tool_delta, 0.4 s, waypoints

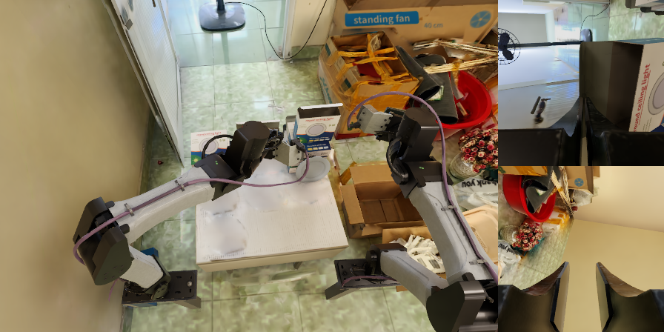R 418 591 491, 29 28 91, 14 -96 25, 29. L 15 610 485, 41 34 85, 3 92 -38, 2. Camera 896, -2 86 51, 100 2 0

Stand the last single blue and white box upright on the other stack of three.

R500500500500500500501 L469457482499501500498
